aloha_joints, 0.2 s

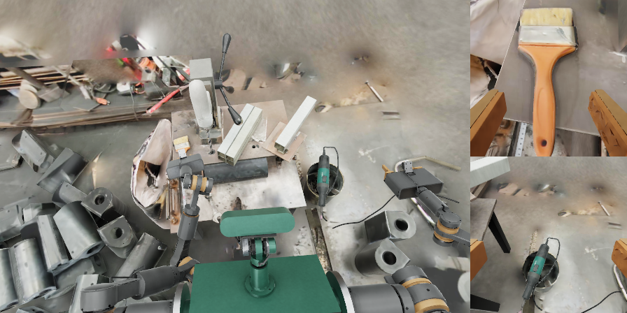R joints 100 -1 85 127 -6 -35 -90, 432 -553 368, 85 4 -53, 7 -100 4, 69. L joints -144 -121 119 -100 48 88 -28, 597 246 238, 69 16 -71, 22 -97 0, 45. Camera 35 44 1333, 45 -1 -89, -7 -100 -2
[-2.517, -2.117, 2.078, -1.749, 0.843, 1.534, -0.492, 0.62, 1.742, -0.026, 1.485, 2.219, -0.102, -0.617, -1.577, 0.96]

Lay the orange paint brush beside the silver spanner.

[-2.525, -2.119, 2.075, -1.750, 0.840, 1.539, -0.489, 0.61, 1.747, 0.128, 1.409, 2.223, -0.165, -0.541, -1.393, 0.97]
